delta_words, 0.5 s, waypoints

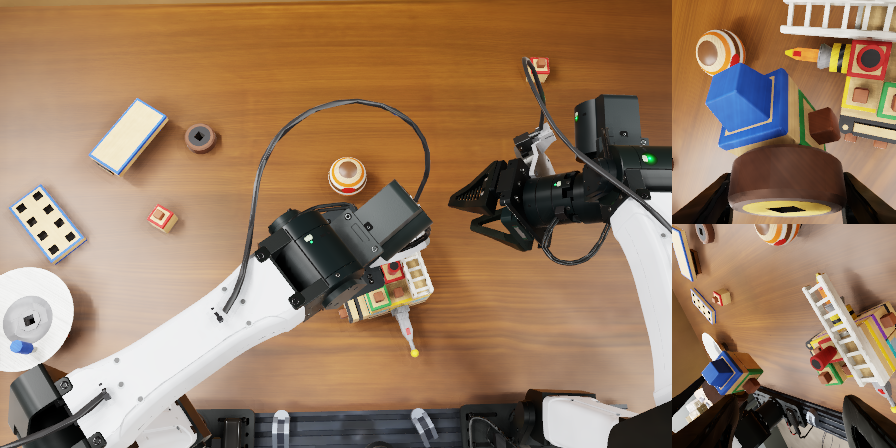R 168 688 238, -70 71 11, 64 68 -35, 53. L 12 702 198, 8 92 38, 38 32 -87, 51. Camera 903, 0 95 31, 100 0 0

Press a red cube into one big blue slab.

R right 78 down 22 near 8 tipaway 14 tipright 23 open 1 L right 17 down 15 near 18 tipnear 16 ccw 8 tipright 21 close 10
